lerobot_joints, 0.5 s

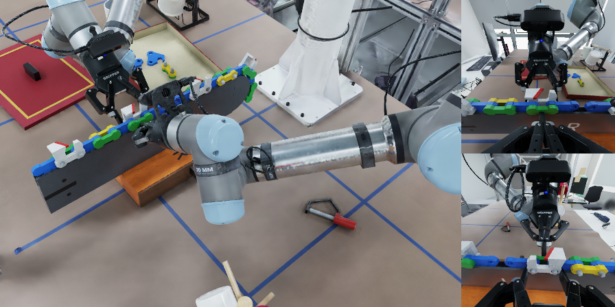R joints 47 -43 52 5 136 9, 584 -45 185, 0 82 -57, 100 1 1, 64. L joints -46 -143 -49 -184 -133 -10, 585 1 187, 0 -82 -57, -100 0 0, 0. Camera 936 621 904, -47 -46 -75, -75 66 7
{"right_j1.pos": 47.4, "right_j2.pos": -42.6, "right_j3.pos": 52.0, "right_j4.pos": 4.7, "right_j5.pos": 135.8, "right_j6.pos": 9.4, "right_grip.pos": 73, "left_j1.pos": -45.9, "left_j2.pos": -143.1, "left_j3.pos": -48.6, "left_j4.pos": -183.6, "left_j5.pos": -133.3, "left_j6.pos": -10.0, "left_grip.pos": 0}

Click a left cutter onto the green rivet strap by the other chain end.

{"right_j1.pos": 47.3, "right_j2.pos": -42.3, "right_j3.pos": 51.8, "right_j4.pos": 4.6, "right_j5.pos": 135.6, "right_j6.pos": 9.4, "right_grip.pos": 88, "left_j1.pos": -45.9, "left_j2.pos": -143.1, "left_j3.pos": -48.6, "left_j4.pos": -183.7, "left_j5.pos": -133.3, "left_j6.pos": -10.0, "left_grip.pos": 0}
